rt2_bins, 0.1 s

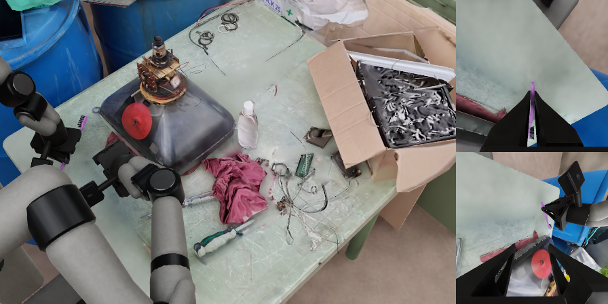R 274 2 127, 0 71 -71, 0 71 71, 59. L 237 161 37, 0 0 -100, -57 82 0, 6. Camera 5 -628 1086, 41 41 -82, 70 -71 0

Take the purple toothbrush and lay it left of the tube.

0 128 128 128 128 128 128 83 128 129 125 128 129 128 255
